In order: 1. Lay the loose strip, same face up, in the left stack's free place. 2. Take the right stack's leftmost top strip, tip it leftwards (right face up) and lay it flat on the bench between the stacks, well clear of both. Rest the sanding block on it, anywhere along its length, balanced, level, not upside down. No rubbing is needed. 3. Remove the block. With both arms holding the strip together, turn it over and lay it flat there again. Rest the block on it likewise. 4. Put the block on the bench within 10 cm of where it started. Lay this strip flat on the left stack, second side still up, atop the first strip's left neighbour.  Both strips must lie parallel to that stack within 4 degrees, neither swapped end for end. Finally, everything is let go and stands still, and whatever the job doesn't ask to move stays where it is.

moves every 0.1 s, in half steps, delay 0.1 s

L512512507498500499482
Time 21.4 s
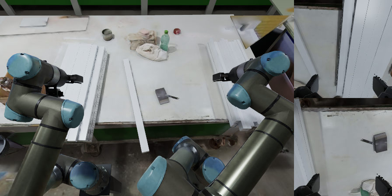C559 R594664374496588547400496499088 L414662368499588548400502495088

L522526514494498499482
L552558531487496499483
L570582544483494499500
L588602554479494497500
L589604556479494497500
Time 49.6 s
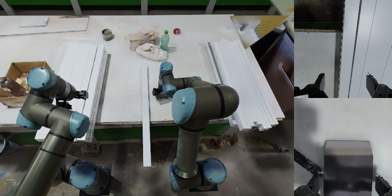C559 R532765413500600500404500470087 L417683359498594534400500497070

R500500500500500500460
R500500500499500502460
R500500500499500502460
R500500500500500500460
R500500500500500500460
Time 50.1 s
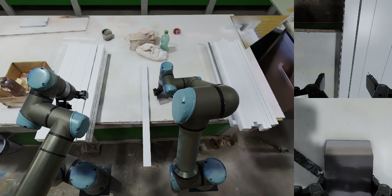C559 R532766413500600500405500470067 L417683359498594534400500497070

hold
hold
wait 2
R498478499
R496458498
R473420492500496500490
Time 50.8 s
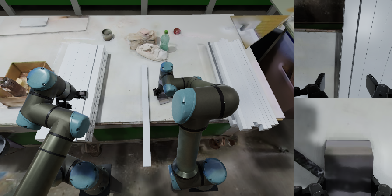C559 R532764413500600499405500470067 L417683359498594534400500497070

R449398486502494501490
R406418474502480501490
R384454465502470501490
R371496461500464500490
R379514462500468500490
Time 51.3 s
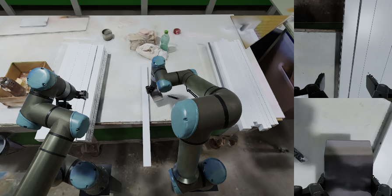C559 R516750407500600500409500458067 L417683359498594534400500497070

R415540476500480500490
R445554485502490501490
R482550496
R492536494
R499516497
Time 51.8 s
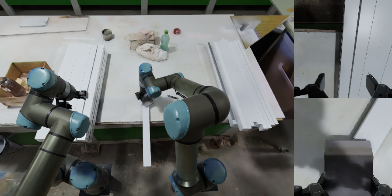C559 R501758403500600500415500448067 L417683359498594534400500497070

R501508498
R500500500500500500522
R500500500500500500522
R498500499500500500522
R498500499500500500516
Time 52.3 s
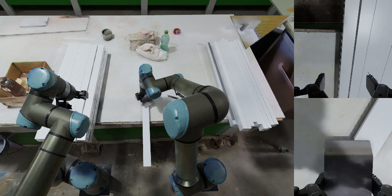C559 R501760403500600500415500448078 L417683359498594534400500497070

hold
hold
hold
R500484500
R500468500
R499446502
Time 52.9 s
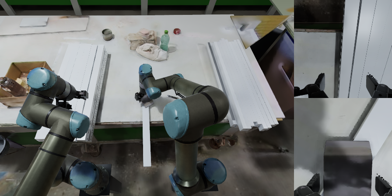C559 R501759403500600500415500448088 L417683359498594534400500497070

R499434502
R499442502
R499454502
R499476502
R499486502
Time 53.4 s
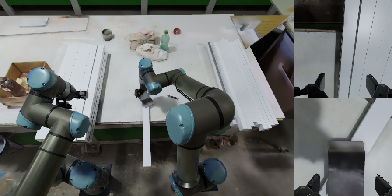C559 R501748403500600500415500448088 L417683359498594534400500497070

R499494502
R499496502
R499496502
R499496502
R499496502
R499496502
R499496502
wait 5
R500516500
R502534501
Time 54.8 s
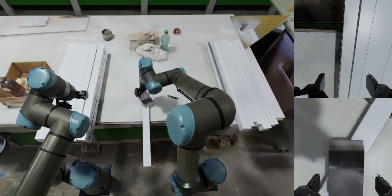C559 R501747403500600500415500448088 L417683359498594534400500497070

R503554499
R503560497
R503554497
R503546497
R503530497
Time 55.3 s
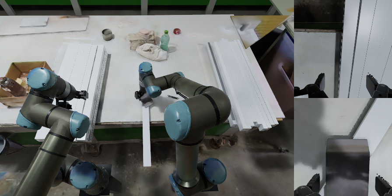C559 R501756403499600501415500448088 L417683359498594534400500497070

R503520497
R503510497498500499460
R503508497496500498460
R503506497498500499460
R503504499498500499460
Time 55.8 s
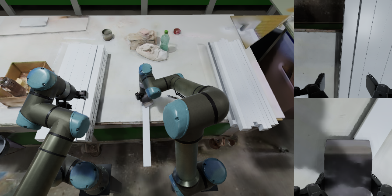C559 R501759403500600500415500448068 L417683359498594534400500497070

R501504498500500500460
R502504496498500499460
R501504498498500499460
R503504499
R503504499
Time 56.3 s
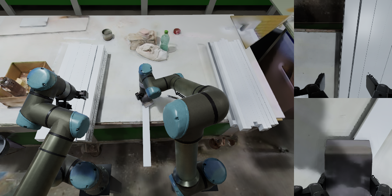C559 R501759403500600500415500448066 L417683359498594534400500497070

R503506499
R501506498
R501506498
R501504498
R503504499
R503504499
R503504499
R501504498
R501504498
R501504498
R503504499
R501504498
R501504498
R501504498
R501504498
R501504498
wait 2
R505482498
R510460498
R553440493
R592436494
R631462485
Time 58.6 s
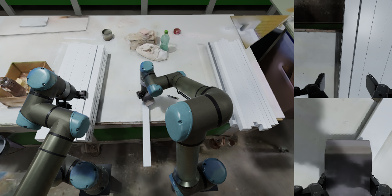C559 R506753402500600499415500448066 L417683359498594534400500497070

R638486484
R618526486
R594548491
R553568495
R535574496
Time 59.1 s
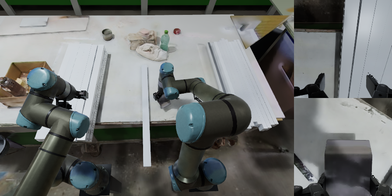C559 R531755400500600499415500448066 L417683359498594534400500497070

R512558499
R505540498
R500516500
R500508500
R500502500500500500522
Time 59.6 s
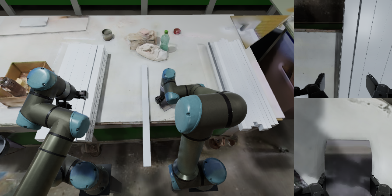C559 R534765399500600499415500448066 L417683359498594534400500497070

R500500500500500500522
R500500500500500500522
R501500498500500500516
hold
hold
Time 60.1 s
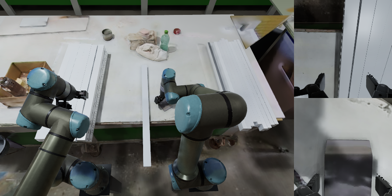C559 R534765399500600499415500448088 L417683359498594534400500497070

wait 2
R500478500 L517508505
R500458500 L532518512
R516414509 L573544528503500499500
R530386515 L601564538
R549366528503506508500 L630578546504500500500
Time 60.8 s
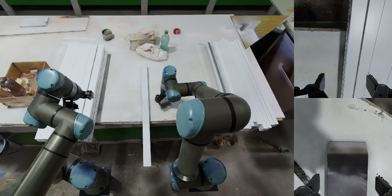C559 R536756399500600499415499448088 L425688362499594535400500497070

R554370532506510516500 L632578547
R545382546512524533478 L634580548504500500500
R532392551515534546478 L631580549504500500500
R520402559517548560479 L632582547506500501500
R515404561519552567495 L632580547
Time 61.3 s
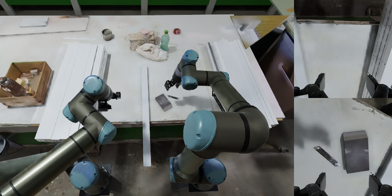C559 R545729408479597507409483461068 L455706373499592538400501497070

R509408563521554572500 L632584547504500502500
R508410562523554573500 L630584548504500502500
R507410564522556575500 L621590547
R509410563522556575500 L614596543504500500500
R509410563520556574500 L594612539
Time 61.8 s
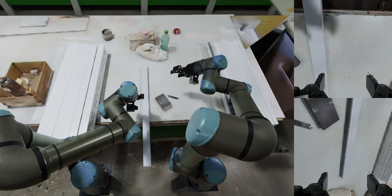C559 R547708423440569540423437492066 L484725383498591541400500497070

R511416559520554570500 L583622534
R507446540511536549500 L545582522
R508454536512532542500 L533572514
R505468524507520529500 L514530508
R506454536510530542500 L525558513
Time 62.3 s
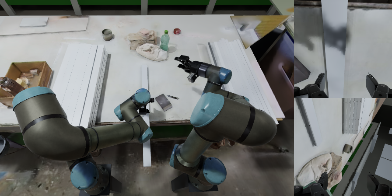C559 R549693434436534568456410503066 L498745389498591542400500497070

R505464524508522532500 L514530508
R507458534511528540500 L516538509
R506456531510528537500 L510520507
R504462530509524534500 L508518506
R503472519505518524500 L504508502
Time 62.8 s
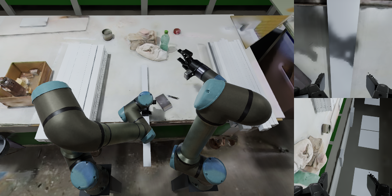C559 R551683440445511583484401502066 L501753391498591542400500497070

R502490510502506510500
R500496504
hold
hold
hold
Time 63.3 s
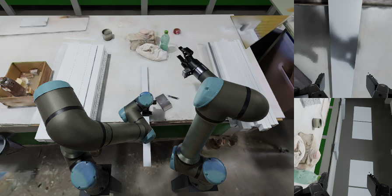C559 R551681442449505586491400501066 L501754391499591542400500497070

L503514508
L505528513
L506542520
L504542521
L502538521
L501532518
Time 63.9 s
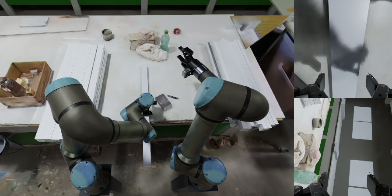C559 R551681442449505586491400501066 L502761394498591542400500497070

L501520512
L501510507
L502500501500502500460
L502500501500502500460
L502500501500500500460
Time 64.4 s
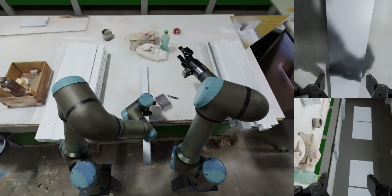C559 R551681442449505586491400501066 L502764396498591542400500497062

L500500500500500500460
L498500499500500500460
L500500500500500500460
L500500500500500500460
hold
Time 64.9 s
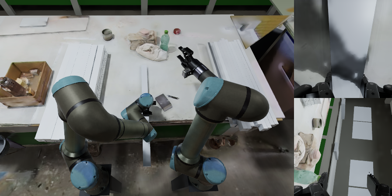C559 R551681442449505586491400501066 L502764396499591542400500497046

hold
L500482500
L500462500
L499414513
L498382523
L497358538
L494360543
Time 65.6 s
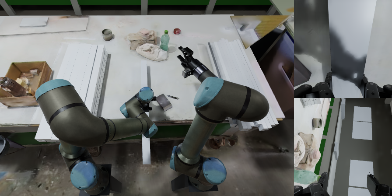C559 R551681442449505586491400501066 L501749398498591542400499497046

L494362559500502496490
L491368566501502494490
L489374580500504491490
L488376587501504492490
R486496496502498510500 L487380595500504491490
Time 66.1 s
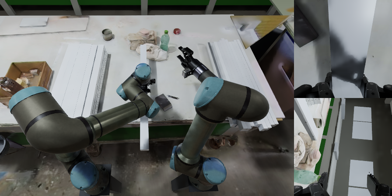C559 R551681442449505586491400501066 L499720412502591542400503499046

R472494494505496519500 L487386595500504491490
R438486488509490545500 L485388598500504491490
R414482482510486561500 L487388599501506492490
R394478478513484575500 L487388599501506492490
R390478476514484578500 L485388598500506491490
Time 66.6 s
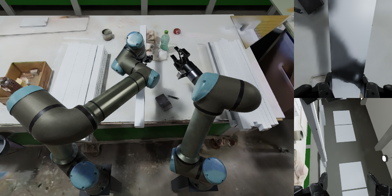C559 R540678440445485582520402496066 L496695433509590542400509503046

R388476477515482581500 L486390597500504491490
R389476475515482581500 L486392597500504491490
R391478480514482578500 L488406582501504492490
R394480484515484576500 L489420570501504494490
R400486500517486571500 L493448545
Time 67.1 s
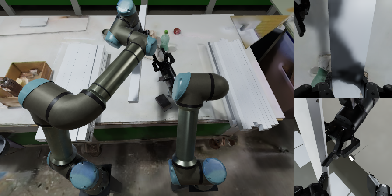C559 R515673435457445571574433492066 L493672454517590541401516506046

R403492508517488566500 L494462533500502496490
R414500521516492557500 L496484514
R423504527514494552500 L497490507
R446504524511496535500
R462504518507496525500
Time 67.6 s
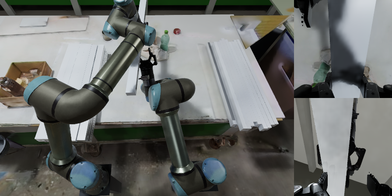C559 R496672439485422560596475492066 L492666459519589541402518507046

R484502506502498510500
R492502503
hold
hold
hold
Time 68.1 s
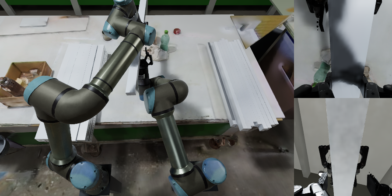C559 R492672440490420559598482493066 L492666459519589541402518507046

R493482512
R487464525
R488454532
R492454527
R497468516
R499480506
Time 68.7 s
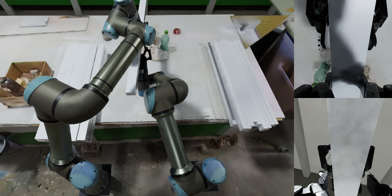C559 R490666446490420559598482493066 L492666459519589541402518507046

R501492498502500501460
R501494498502500501460
R501494498502500501460
R501498498500500500460
R501498498500500500460
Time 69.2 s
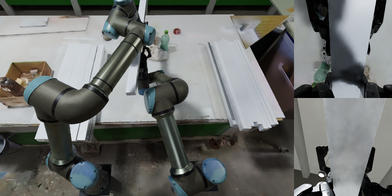C559 R490664446490420559598482493046 L492666459519589541402518507046

R501498498500500500460
R500496500500500500460
R500496500
R500496500
R501496498
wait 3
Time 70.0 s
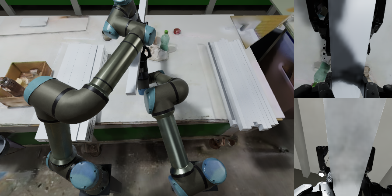C559 R490665446490420559598482493046 L492666459519589541402518507046

hold
R500498500502498496490 L500500500499498497490
R500498500501498492490 L500500500499498493490
R499498502500494480490 L501500503500494480490
R501498503499492471490 L501500503499492471490
R501498503500488456490 L498498504500488456490
R502498505500486450490 L498498504498488449490
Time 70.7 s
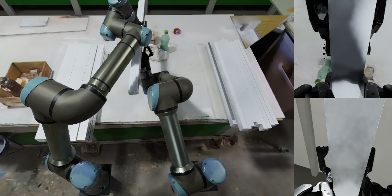C559 R491664447477422558595469497047 L492666460529586541405530503046

R502500505500484439490 L498500505500486439490
R503498508501484437490 L499498508502484435490
R504498506502486435490 L499498506502484435490
R503498508505486439490 L498496505503486438490
R504500506506488441490 L499500506504490441490
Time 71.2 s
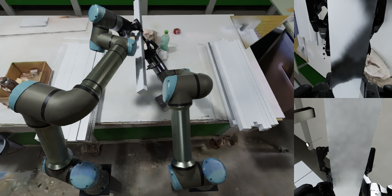C559 R491664448438442553571430506047 L492665462560564548429571494046

R503502508508490442490 L499502508505490443490
R503500508506492446490 L499500506506492446490
R501500507507494449490 L498502505506492450490
R502502505507494453490 L498502505507496453490
R504502506506496457490 L499502506507496455490
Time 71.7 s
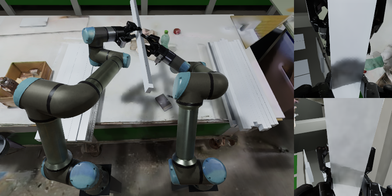C559 R492664450415472545534406505046 L492665463577531555466594495046

R502502505507496459490 L500502504506498457490
R502500505507498459490 L499502506505498459490
R500500504507500459490 L499502506506500461490
R502500505507500459490 L502502505506500461490
R500500504507500459490 L500502504506500461490
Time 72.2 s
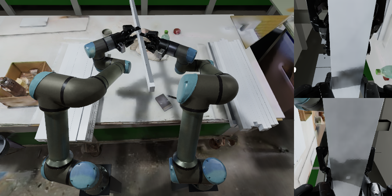C559 R492664451409499542502400501047 L492664464582501557498600500046

R500500504509500460490 L499502506507502459490
R500500504508504458490 L501502507507504459490
R499500506508504458490 L501502507506504457490
R499500506507504455490 L501502507505504454490
R499500506507504453490 L501502507506504452490
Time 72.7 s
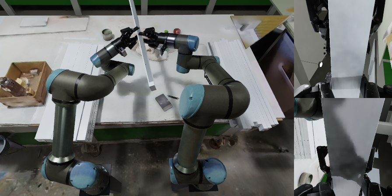C559 R492664452414526544470405496047 L492664465579472555531595505046

R498500505507508449490 L501500507506506450490
R498500505508508447490 L503502508505508448490
R497500507508510442490 L502502510505512443490
R499500508506510441490 L502502510505512439490
R496500509504514436490 L502500510504514436490
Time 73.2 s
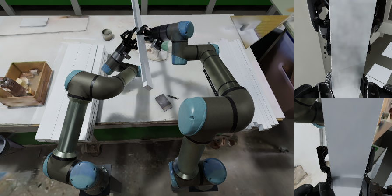C559 R492664453434555551434425494046 L493664467563439548567574506046

R498500510502516435490 L502502510502514435490
R496500509502516435490 L503502508501516437490
R496504509500516439490 L502504510500516441490
R497504507499512452490 L503504508498514451490
R497504507498510460490 L501504507498512460490
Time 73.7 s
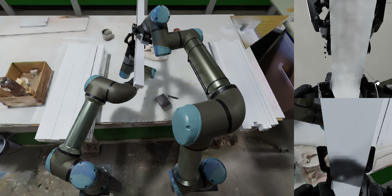C559 R492664455473577558406465503046 L493663468532415541594534498046

R498504505499506473490 L502506505497506472490
R496504505498506479490 L498504504499504482490
R499504502500502491490 L501506503499502493490
R499504502 L501504503
R499504502 L502504501
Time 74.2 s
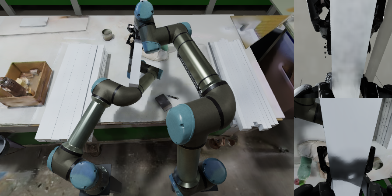C559 R491664456490581558402482507046 L493663469519411541598517493046

hold
hold
hold
hold
L501500503500500500524
